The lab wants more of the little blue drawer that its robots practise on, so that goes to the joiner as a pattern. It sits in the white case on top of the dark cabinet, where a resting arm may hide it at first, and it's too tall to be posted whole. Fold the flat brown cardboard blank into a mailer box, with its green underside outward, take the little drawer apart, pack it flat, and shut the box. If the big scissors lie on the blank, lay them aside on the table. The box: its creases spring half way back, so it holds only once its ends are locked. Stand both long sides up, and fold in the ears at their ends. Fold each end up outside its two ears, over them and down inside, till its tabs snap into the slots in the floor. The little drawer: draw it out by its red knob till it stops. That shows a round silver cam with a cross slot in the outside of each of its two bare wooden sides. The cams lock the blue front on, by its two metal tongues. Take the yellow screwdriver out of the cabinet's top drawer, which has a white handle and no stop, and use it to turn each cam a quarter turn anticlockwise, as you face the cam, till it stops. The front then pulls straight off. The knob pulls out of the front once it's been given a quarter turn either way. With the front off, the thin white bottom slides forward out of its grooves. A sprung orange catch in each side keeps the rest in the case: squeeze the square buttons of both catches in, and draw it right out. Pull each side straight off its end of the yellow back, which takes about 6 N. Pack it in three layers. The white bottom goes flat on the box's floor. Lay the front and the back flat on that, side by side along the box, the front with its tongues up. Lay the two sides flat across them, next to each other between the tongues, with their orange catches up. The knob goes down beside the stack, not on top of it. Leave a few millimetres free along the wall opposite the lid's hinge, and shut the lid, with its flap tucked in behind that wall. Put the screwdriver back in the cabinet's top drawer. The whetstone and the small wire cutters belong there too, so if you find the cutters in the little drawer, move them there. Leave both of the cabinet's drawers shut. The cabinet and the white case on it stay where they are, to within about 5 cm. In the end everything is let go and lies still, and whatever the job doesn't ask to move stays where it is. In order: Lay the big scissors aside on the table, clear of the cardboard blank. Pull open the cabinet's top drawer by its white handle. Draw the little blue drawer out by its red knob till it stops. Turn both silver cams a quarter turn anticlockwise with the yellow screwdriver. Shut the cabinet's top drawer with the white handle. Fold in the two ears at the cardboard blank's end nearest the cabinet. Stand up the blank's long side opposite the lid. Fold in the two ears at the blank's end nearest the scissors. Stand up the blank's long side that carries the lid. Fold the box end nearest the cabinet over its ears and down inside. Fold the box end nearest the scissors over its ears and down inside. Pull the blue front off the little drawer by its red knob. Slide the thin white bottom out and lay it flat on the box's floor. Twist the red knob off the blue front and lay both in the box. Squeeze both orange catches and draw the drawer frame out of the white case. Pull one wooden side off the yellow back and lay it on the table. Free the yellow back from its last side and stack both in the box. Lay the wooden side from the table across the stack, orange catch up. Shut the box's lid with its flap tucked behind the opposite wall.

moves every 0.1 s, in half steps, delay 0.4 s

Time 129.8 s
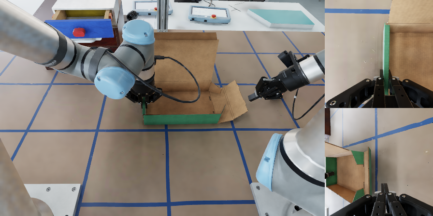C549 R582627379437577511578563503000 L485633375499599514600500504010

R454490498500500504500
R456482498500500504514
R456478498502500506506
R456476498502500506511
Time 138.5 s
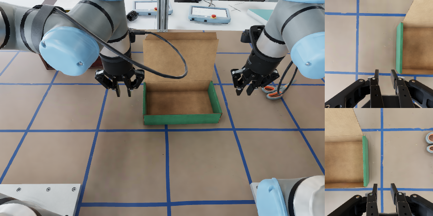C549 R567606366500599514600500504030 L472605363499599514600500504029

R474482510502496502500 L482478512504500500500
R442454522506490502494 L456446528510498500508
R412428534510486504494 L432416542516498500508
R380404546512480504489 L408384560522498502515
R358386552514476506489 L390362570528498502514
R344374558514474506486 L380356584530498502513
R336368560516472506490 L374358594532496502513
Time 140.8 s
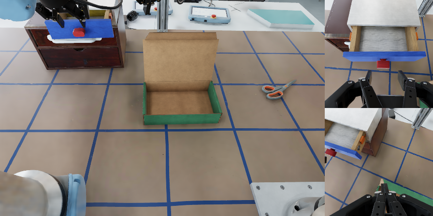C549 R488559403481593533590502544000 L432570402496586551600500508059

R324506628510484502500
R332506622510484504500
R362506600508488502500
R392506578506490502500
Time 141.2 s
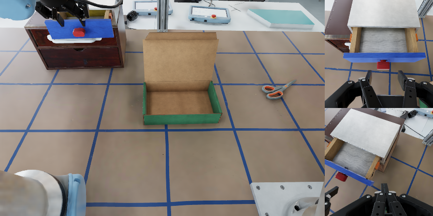C549 R466559419478591535586502551000 L432569403496586551600500508059

R428506550504492502500
R458504530
R478502516
R490500508
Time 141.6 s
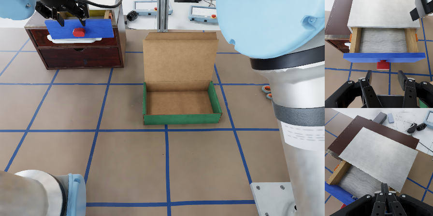C549 R443560436474589537582500557000 L432569403496586551600500508059

R496500502
hold
hold
hold
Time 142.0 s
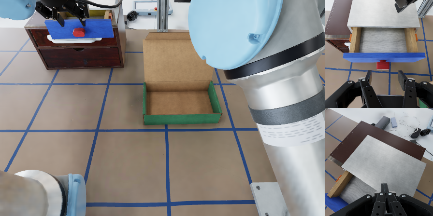C549 R437560441472588538581500559000 L432569403496586551600500508059

hold
R494510506 L498512506
R486520514 L498522512
R474534526 L498544526500498500495
R464548536 L498562538500498500495
R468548532 L498564540500498500494
R476544524 L498558536
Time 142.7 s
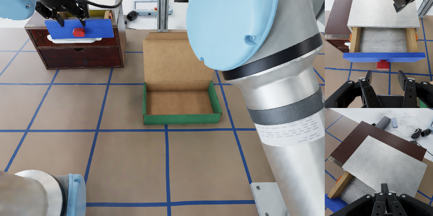C549 R436561441472588538580500560000 L432570403496586551600500508059

R484538514 L498548530
R492532508 L498540524
R496522506 L500528516
R498516504 L500518510
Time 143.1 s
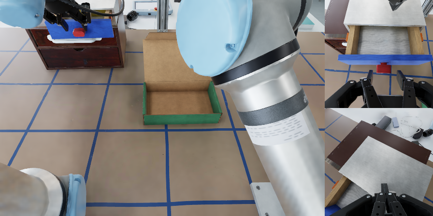C549 R433565444472588538580500560000 L432575406496586551600500509055

R500512502 L500510506500500500483
R500508502 L500506504500500500483
R500506502 L500504502500500500464
R500506502 L500502502500500500464
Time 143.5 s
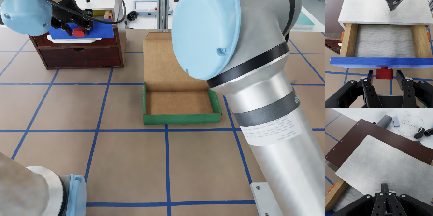C549 R431569446472588538580500560000 L431580410496586551600500509054

R500504502 L502500500500500500462
R500504502 L502500500500500500463
L502500500500500500464
R500504500 L500500500500500500464
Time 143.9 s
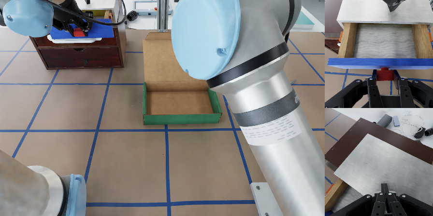C549 R431570446472588538580500560000 L431581410496586551600500509037

hold
hold
hold
hold
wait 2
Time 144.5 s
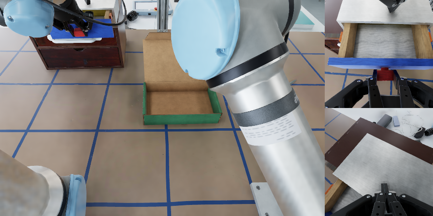C549 R431571446472588538580500559000 L432581410496586551600500509036

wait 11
L502500496
L502500494
L502498490
L502498488
L502498490
L500498492
L500498496
hold
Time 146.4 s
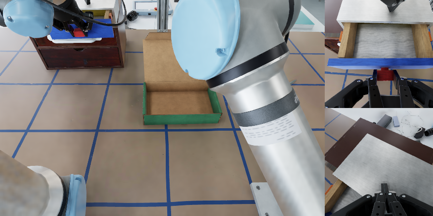C549 R431571446472588538580500559000 L432581410496586551600500509036

hold
hold
hold
hold
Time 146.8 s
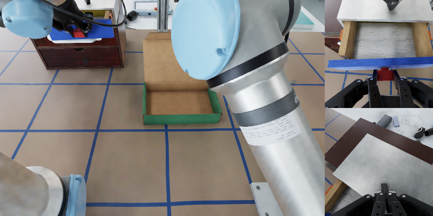C549 R431571446472588538580500559000 L432581409496586551600500509036

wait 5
L500500498500506502490
L498500498500514502490
L498500494500514500490
L500500490500512500490
L500500486500508500490
L502500482
L502500486
L502502490
L502502494
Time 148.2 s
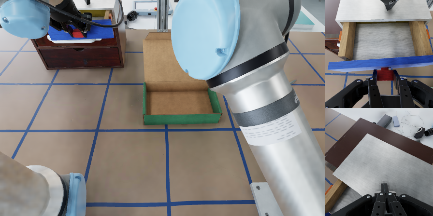C549 R431571446472588538580500559000 L431581408498586551600500504036

L502502496
L502502498
hold
hold
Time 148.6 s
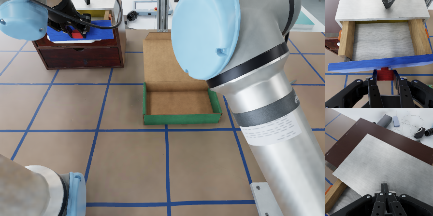C549 R431571446472588538580500559000 L431581407498586552600501503036

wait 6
L502502488
L504502480
L504502466
L506502458
L506502454
L506502454
L506502466
L504502476
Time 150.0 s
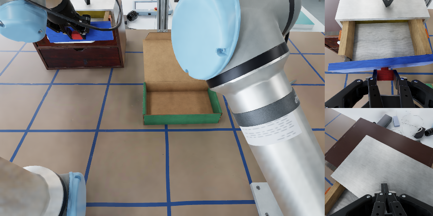C549 R431571446472588538580500559000 L431581405498586552600501503036

L504502486
L502502492
L502502496
hold
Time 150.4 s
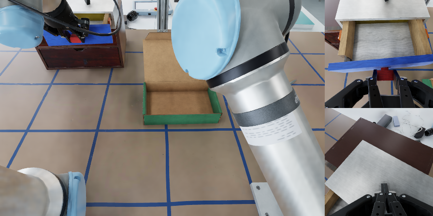C549 R431571446472588538580500559000 L432581400498586552600501503036

hold
hold
hold
hold
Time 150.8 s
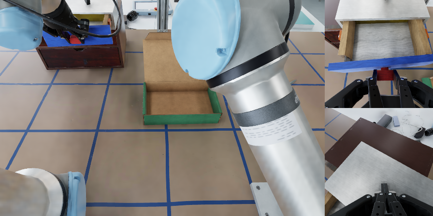C549 R431571446472588538580500559000 L432581398498586552600501503036

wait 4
R500502504 L502502504
R500502508 L500502508500502500490
R500502514502502500500 L498502514500504500490
R500502518 L498502520
R500502520 L498500526500506500490
R500502520502500502500 L496498528
R500502522 L496500528500506500490
R500502522504500502500 L496500530500506498490
R500502522 L496500530500506498490
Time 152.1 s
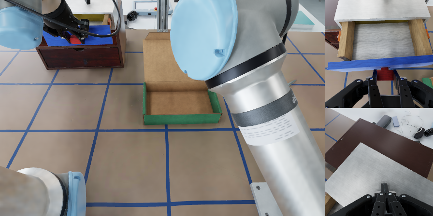C549 R431571447472588538581500559000 L432581400499586552600501501036

R500502522504500502500 L496500530
R500502522 L496500530500506500490
R500502520502500502500 L496500530
R498502520502500502500 L496500528
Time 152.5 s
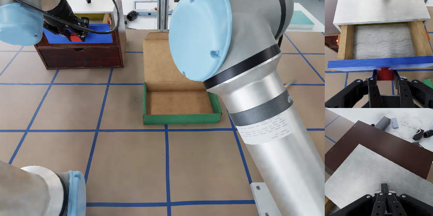C549 R431571450471587539581500559000 L431581403500586552600501499036

R498502518 L496500526502506500490
R498502514 L496500520
R498502508 L498500514
R500502504 L500500510
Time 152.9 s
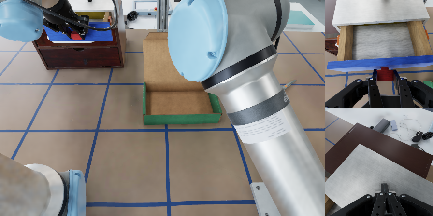C549 R431571452471587541581500559000 L431581405501586551600501497036

L500500506
L500500504
hold
hold
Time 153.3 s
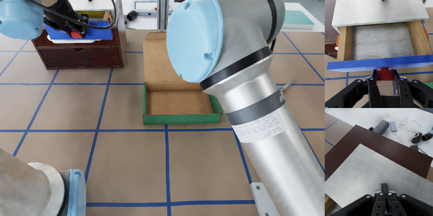C549 R431571454470586541581500559000 L430581408502585552600501495036

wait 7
L502498500
L502498496
L502498492
L502498488
L502500486
L502500486
L502500490
L502500492
L502500496
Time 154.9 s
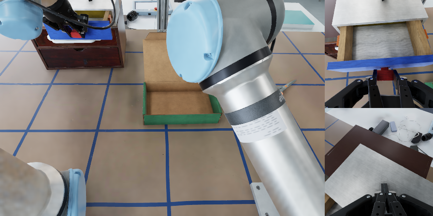C549 R431571454470586541581500559000 L430581408502585552600501495036

hold
hold
hold
L504502498498496500490
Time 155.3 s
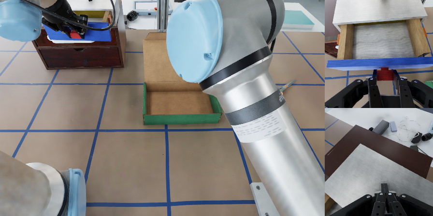C549 R431571454470586541581500559000 L430581406502585552600501495036

L506502498498490500490
L506502498498482500490
L508500498500478500490
L510500498500476500490
L510500498500474498490
L508500496500480498490
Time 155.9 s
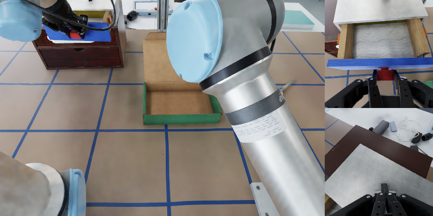C549 R431571454470586541581500559000 L430581406501585552600501497036

L506500494500486498490
L504500490500492500490
L504500488
L502500488
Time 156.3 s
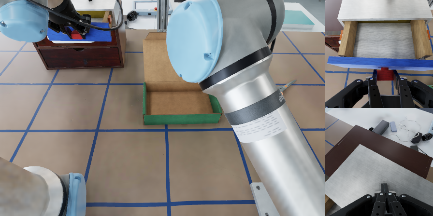C549 R431571454470586541581500559000 L431581406496586552600501506036

L502500492
L502500494
hold
hold
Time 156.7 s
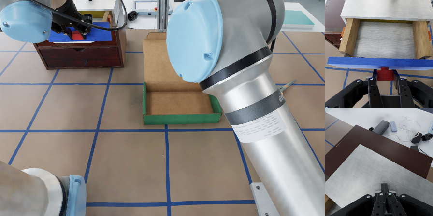C549 R431571454470586541581500559000 L432581405494586551599501511036

hold
hold
L498502498500504500490
L498502498500510500490
